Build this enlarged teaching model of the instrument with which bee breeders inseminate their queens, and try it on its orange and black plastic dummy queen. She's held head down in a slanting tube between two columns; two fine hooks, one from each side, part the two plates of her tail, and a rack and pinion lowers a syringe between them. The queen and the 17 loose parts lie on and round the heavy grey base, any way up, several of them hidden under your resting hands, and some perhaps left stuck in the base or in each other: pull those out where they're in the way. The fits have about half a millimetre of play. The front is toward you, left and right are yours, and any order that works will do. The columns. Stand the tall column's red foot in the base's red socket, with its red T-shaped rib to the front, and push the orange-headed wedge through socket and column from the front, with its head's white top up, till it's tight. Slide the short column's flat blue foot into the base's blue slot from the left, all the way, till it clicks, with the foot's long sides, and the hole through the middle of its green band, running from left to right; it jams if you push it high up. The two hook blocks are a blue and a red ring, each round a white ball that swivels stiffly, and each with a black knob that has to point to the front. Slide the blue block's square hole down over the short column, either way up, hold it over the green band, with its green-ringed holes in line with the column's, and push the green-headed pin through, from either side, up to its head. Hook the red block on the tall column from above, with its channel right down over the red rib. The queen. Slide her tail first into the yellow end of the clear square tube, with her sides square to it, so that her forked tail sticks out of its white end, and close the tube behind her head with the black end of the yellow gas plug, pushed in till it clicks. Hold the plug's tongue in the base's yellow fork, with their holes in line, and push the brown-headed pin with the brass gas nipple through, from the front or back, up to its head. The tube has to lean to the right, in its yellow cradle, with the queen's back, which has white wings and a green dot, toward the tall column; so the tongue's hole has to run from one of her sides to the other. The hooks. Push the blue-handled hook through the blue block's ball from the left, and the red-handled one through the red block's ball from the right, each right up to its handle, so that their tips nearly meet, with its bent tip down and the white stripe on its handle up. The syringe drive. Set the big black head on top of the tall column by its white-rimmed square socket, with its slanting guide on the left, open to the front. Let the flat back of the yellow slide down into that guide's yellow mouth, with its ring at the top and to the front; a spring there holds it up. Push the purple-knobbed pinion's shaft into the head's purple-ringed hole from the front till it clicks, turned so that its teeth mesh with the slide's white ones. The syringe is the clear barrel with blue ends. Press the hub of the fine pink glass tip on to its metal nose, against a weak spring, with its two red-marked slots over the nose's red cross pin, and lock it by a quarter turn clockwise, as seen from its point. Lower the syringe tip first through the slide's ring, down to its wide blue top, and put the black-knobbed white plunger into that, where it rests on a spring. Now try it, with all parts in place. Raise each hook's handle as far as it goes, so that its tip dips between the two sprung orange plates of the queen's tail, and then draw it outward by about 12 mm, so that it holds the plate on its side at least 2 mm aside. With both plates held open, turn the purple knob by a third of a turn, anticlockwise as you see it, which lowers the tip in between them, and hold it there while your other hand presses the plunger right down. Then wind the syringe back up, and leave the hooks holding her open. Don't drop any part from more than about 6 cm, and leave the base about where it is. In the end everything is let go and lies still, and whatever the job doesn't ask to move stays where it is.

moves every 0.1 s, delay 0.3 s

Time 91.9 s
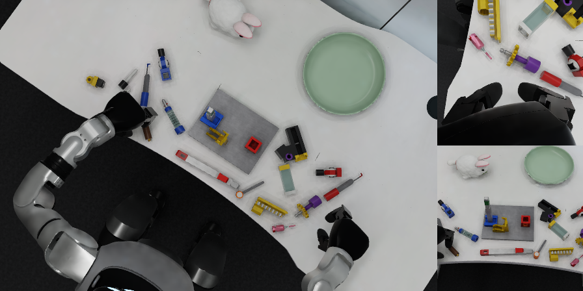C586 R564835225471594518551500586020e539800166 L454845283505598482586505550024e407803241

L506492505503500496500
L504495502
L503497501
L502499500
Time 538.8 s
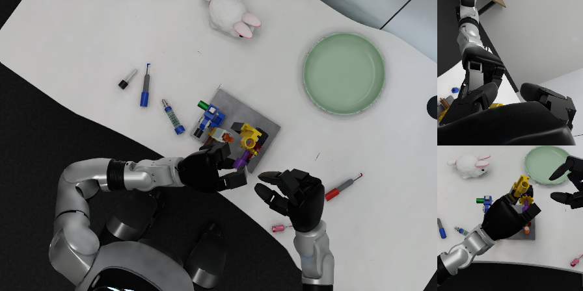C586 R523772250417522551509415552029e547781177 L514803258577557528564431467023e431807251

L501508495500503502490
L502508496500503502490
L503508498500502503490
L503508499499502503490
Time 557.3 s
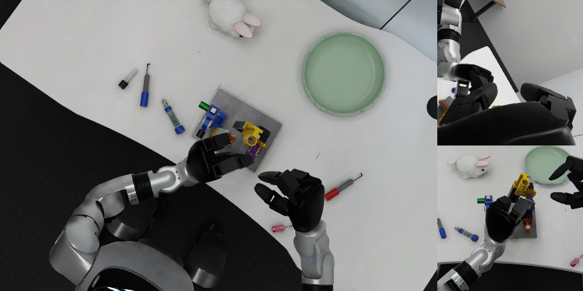C586 R523772250417522551509415552030e547781177 L518803262597511521513401492023e443815240

L502500502495499495490
L502500503497499499490
L501500504500500505490
L501499503502500508490
L502498502503500509490
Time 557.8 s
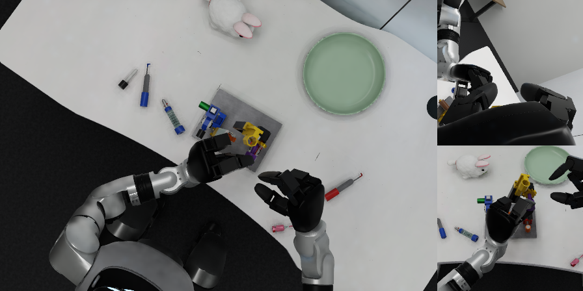C586 R523772250417522551509415552030e547781177 L519803262597508521509401495023e443815240

L502498501501500502490
L502498501498500496490
L501499502498499495490
L501499502498500497490
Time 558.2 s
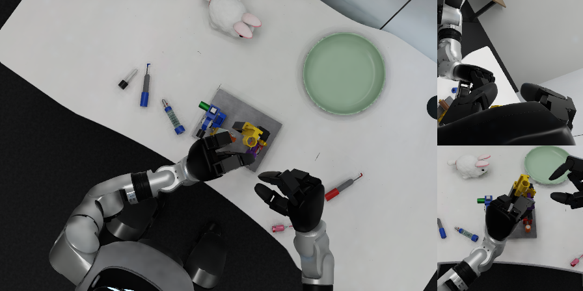C586 R523772250417522551509415552030e547781177 L519803263596516521518402493023e443815241

L501499501
L501499501
L501499501
L501499501
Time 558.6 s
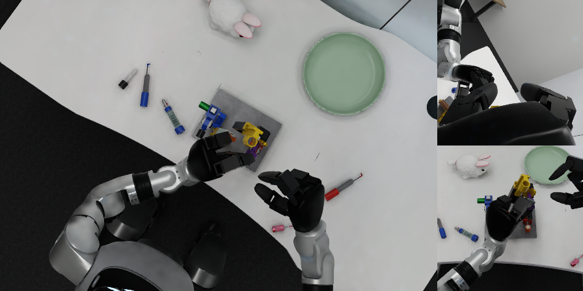C586 R523772250417522551509415552030e547781177 L519803263597513521514401495023e443815240

L501499501
L500499501
hold
hold
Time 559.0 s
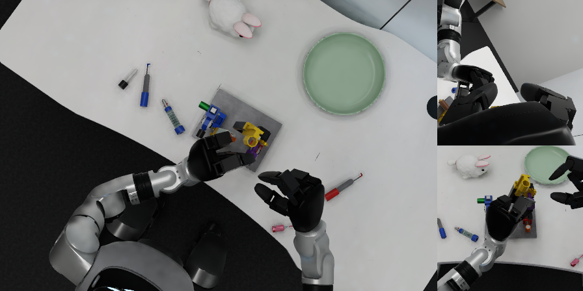C586 R523772250417522551509415552030e547781177 L519803263597512521514401495023e443815240

hold
L500499501500500500522
L500500500500500500522
L500500500500500500518
L500499496501502499511
L501499495501502499508
L501499496501501500507
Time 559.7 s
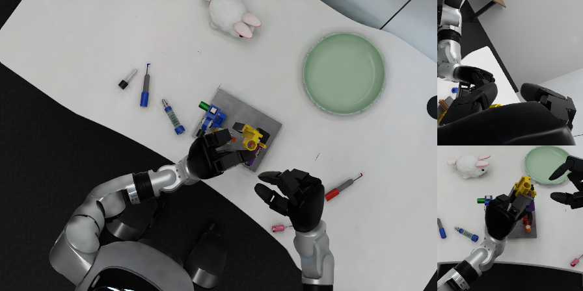C586 R523772250417522551509415552030e547781177 L519804264596514523515401497031e443815240

L500500498501501500506
L500499498500501500505
L500499498500500500505
L500499500500500500505
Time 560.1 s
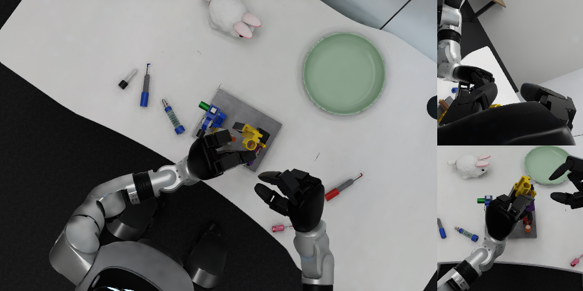C586 R523772250417522551509415552030e547781177 L519803263597513522514401496034e443815240

L500501500500500500505
L500501500500500500505
L500501501500500500505
L500501500500500500505
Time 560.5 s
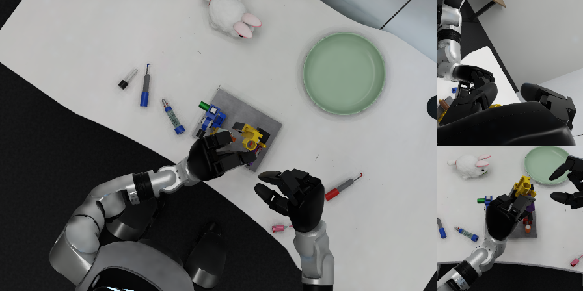C586 R523772250417522551509415552030e547781177 L519803263597513521514401496035e443815240

L500501500500500500505
L500500500500500500505
hold
L492499498
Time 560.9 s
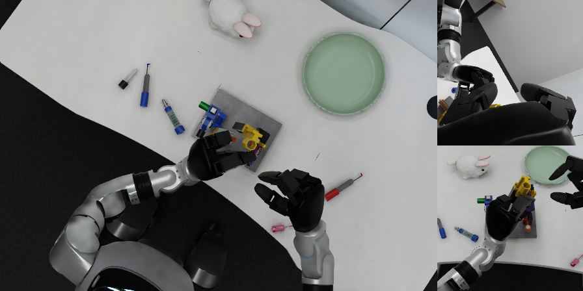C586 R523772250417522551509415552030e547781177 L519803263597513521514401496035e443815240

L484497497
L478497493500500500500
L477497492500499500500
L468506479496497506500
L459513468493494512500
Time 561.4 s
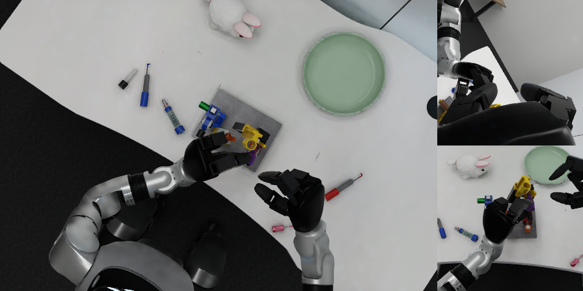C586 R523772250417522551509415552030e547781177 L514804262597514521515401496035e437816238

L451511468490492519500
L450505474489491523500
L460507498490492528500
L472512517491495531500
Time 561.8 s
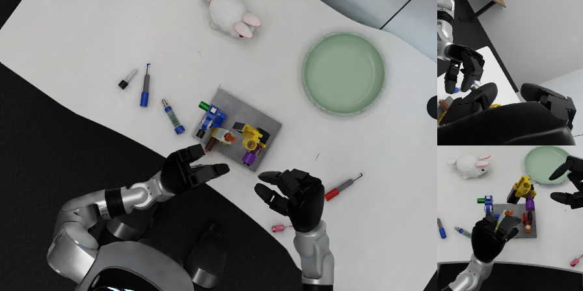C586 R523772250417522551509415552030e547781177 L500810254592531525531405507035e424817231

L476516532492495534500
L473518534489494535500
L468513533489492535500
L464509531488490535500
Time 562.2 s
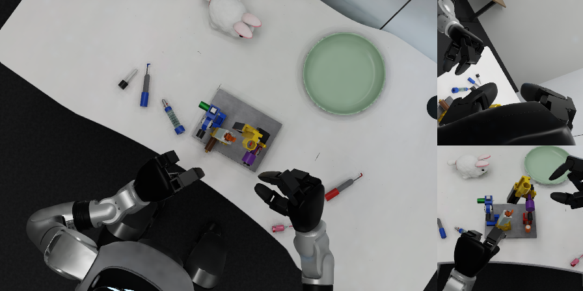C586 R523772250417522551509415552030e547781177 L488815257570566526564425519035e411812229

L459502527488488534500
L455497524488486534500
L461505523488484529500
L470515525488481524500
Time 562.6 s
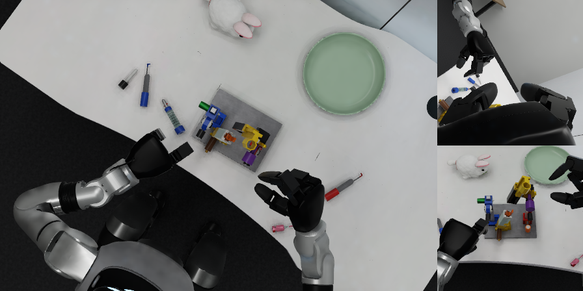C586 R523772250417522551509415552030e547781177 L476820268531593521587463534035e407804238

L495537520492486515500
L515554514496492508500
L526555505500499506500
L525547500503502507500
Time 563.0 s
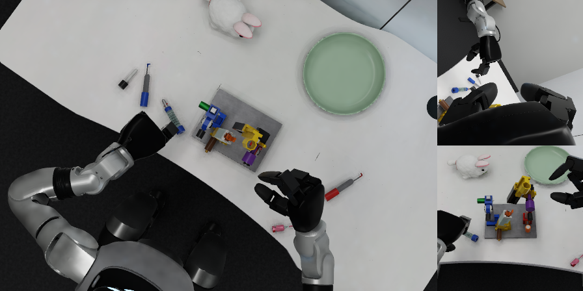C586 R523772250417522551509415552030e547781177 L468824276500599510585495552035e409801243

L514527500504502505500
L503512502503500503500
L497502504502499502500
L498499503
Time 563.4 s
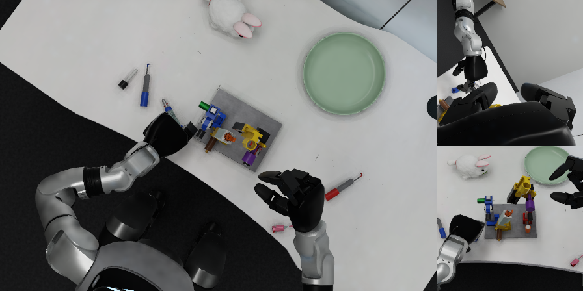C586 R523772250417522551509415552030e547781177 L478841274495599509587499550035e418808244

L498499504
L499498504
L499498503
L499498503
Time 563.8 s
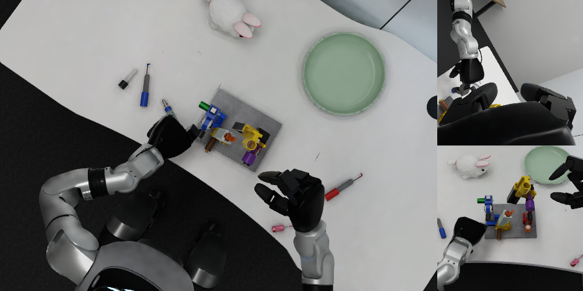C586 R523772250417522551509415552030e547781177 L477842275494599510587500550035e420809244

L499499502
hold
hold
hold
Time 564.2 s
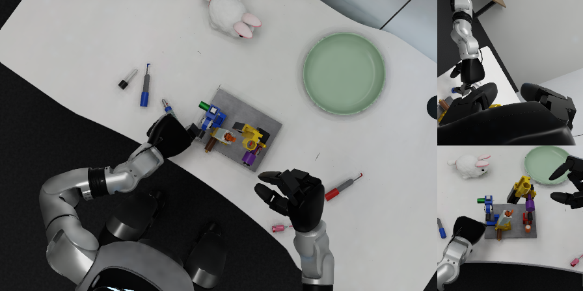C586 R523772250417522551509415552030e547781177 L477842275494599511586500551035e420809244

L503502505500500500491
L507504510500500500491
L509505514500499499494
L509507513
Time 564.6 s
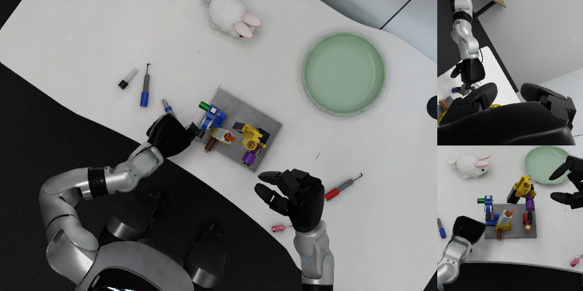C586 R523772250417522551509415552030e547781177 L477841276493599512586500551035e421809244

L506505508
L502507504
L501510501
L501511500
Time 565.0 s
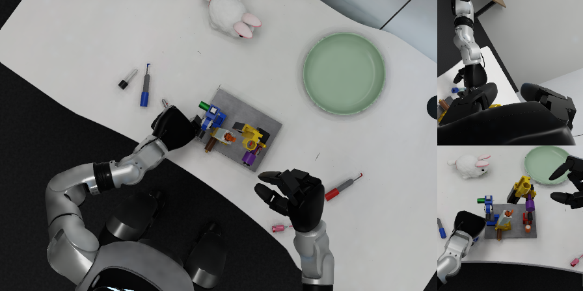C586 R523772250417522551509415552030e547781177 L480843281494599512586499552031e423809246

L500512499
L500511498
L500511497
L500511497
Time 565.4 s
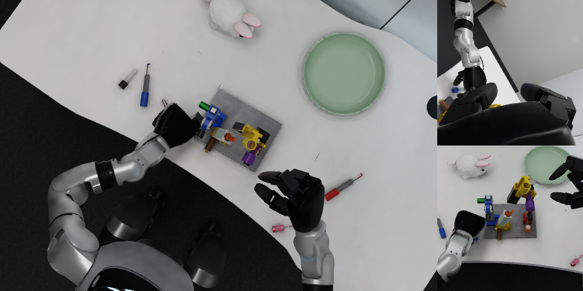C586 R523772250417522551509415552030e547781177 L480845282494599513585498552031e424810246

L500511497
L501508496
L501506496
L501504496
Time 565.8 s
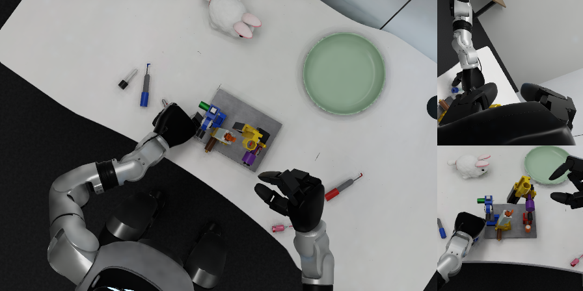C586 R523772250417522551509415552030e547781177 L480848283494599513585498552031e425810245

L501504496
L501503496
L501503496
L501502496
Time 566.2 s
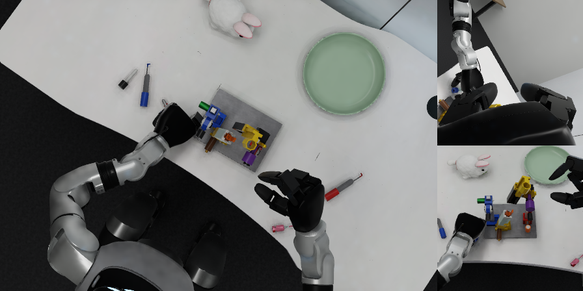C586 R523772250417522551509415552030e547781177 L480849283494599513585498552031e425810245

L500502498
L500502498
L500501498
L500501498
L500501498
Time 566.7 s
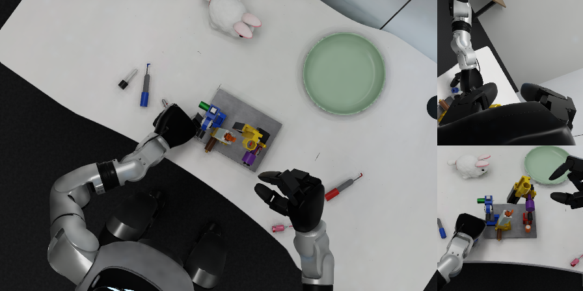C586 R523772250417522551509415552030e547781177 L480849282494599512586498552031e425811245

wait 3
L500501499499500501471
L500501499500500501471
L500500500500500500482
L500500501500500500483
L500500501500500500483
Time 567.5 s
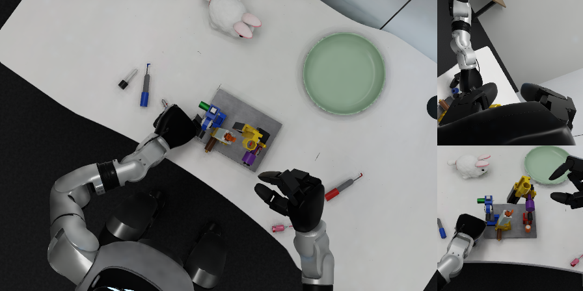C586 R523772250417522551509415552030e547781177 L480850281494599512586499552021e425811245

L500500501500500500483
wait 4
R504526500493499488489 L499492501
R508552499487498477489 L499485500
R515573497481499472493 L490477506
R520579494478500474500 L483470516501499498490
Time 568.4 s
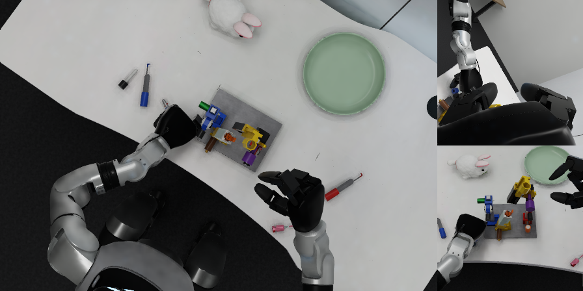C586 R523773250417525550507415553030e547781177 L480850281494599511586500551021e424810245

R524579487475502478500 L470461522
R525578483473503480500 L465454523502501497490
R525576476472504483500 L477465516502501497490
R525573471471505485500 L495479507502501496490
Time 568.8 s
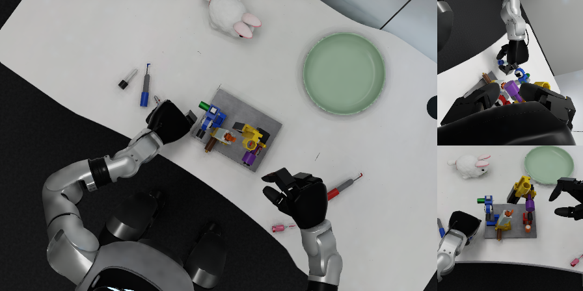C586 R529799248430560539483433572024e547783177 L473842285491599509585503552021e420806247

R524572464469506489500 L503490503502500497490
R522569459468506490500 L502492504503500498490
R518562456469506493500 L501493504
R515556454470505495500 L501493504
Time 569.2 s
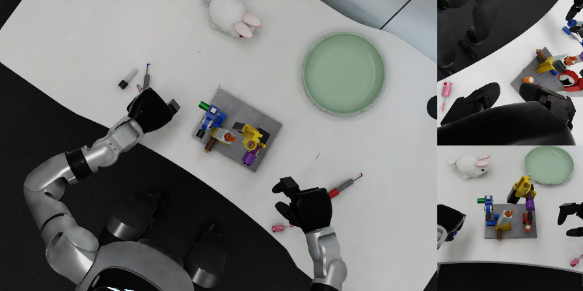C586 R538824239444581518477465591024e546785176 L467835288492599510586502551021e414801248

R509536469481503497500 L501494503
R505518484490502498500 L500496503
R501506493496500499500 L500497502
R500504495 L500498502
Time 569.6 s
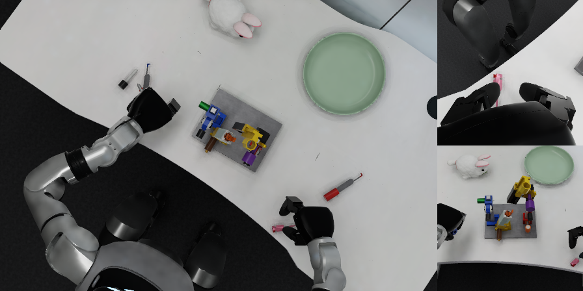C586 R543842225450586493482497598024e546788175 L467834288493599510586501551021e413801248

R500503495
R500503496
R500503497
R500502497
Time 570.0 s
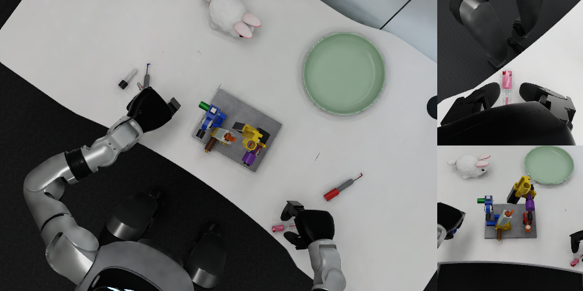C586 R543843224451587492482499598024e546788175 L467834289494599511586499551021e413801248

hold
hold
hold
hold
